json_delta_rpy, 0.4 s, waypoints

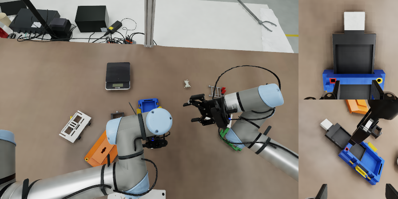R 447 -222 141, 1 71 -71, 65 53 54, 88. L 397 -56 59, 15 2 -99, -15 99 0, 52. Camera 255 -28 725, 40 -1 -92, 4 -100 3

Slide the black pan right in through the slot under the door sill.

{"right": {"position": {"x": 0.0, "y": 0.1, "z": 0.0}, "rotation": {"roll": -0.1, "pitch": -0.1, "yaw": 0.0}}, "left": {"position": {"x": -88.2, "y": -14.0, "z": -14.2}, "rotation": {"roll": -2.1, "pitch": 12.0, "yaw": -0.2}, "grip": 0.59}}
